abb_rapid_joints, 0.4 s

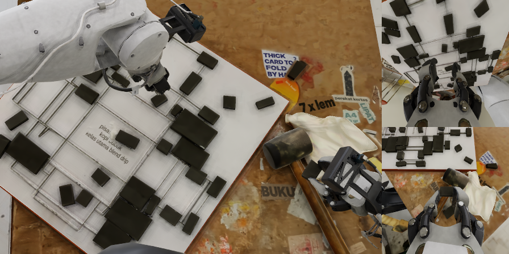R joints 30 -42 -65 -96 -20 -27 -18, 423 -158 109, 19 78 -59, 97 -24 0, 30. L joints -15 -53 21 -86 -13 15 -65, 477 188 138, 10 -6 -99, -50 -87 0, 33. Camera 184 4 981, 27 10 -96, 35 -94 0
T_ROB_R: MoveAbsJ [30.2,-42.1,-65.3,-95.6,-19.8,-26.9,-18.2], vmax, fine, tool0;
T_ROB_R: g_MoveTo 29.9;
T_ROB_L: MoveAbsJ [-14.6,-52.7,21.2,-85.6,-12.9,14.5,-64.6], vmax, fine, tool0;
T_ROB_L: g_MoveTo 33.5;

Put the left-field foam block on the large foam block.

T_ROB_R: MoveAbsJ [30.6,-40.1,-65.2,-88.7,-29.5,-37.4,-19.9], vmax, fine, tool0;
T_ROB_R: g_MoveTo 19.2;
T_ROB_L: MoveAbsJ [-15.3,-46.8,21.6,-89.0,-11.7,13.8,-62.4], vmax, fine, tool0;
T_ROB_L: g_MoveTo 34.4;
